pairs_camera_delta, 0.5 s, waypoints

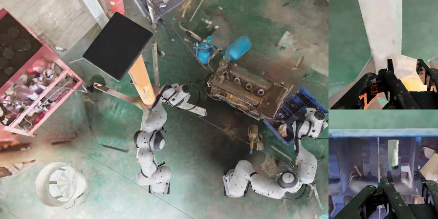R 1057 114 2324, 10 22 97, -77 63 -7, 37. L 31 -76 2505, -37 22 90, -44 82 -37, 40. Camera 2567, -10 -22 -97

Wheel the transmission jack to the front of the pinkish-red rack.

R: position x=+0 y=+0 z=+0 rotation rx=+0.0 ry=+0.0 rz=+0.1 grip=-1 | L: position x=-5 y=-95 z=+38 rotation rx=+3.5 ry=-2.3 rz=-8.2 grip=+1
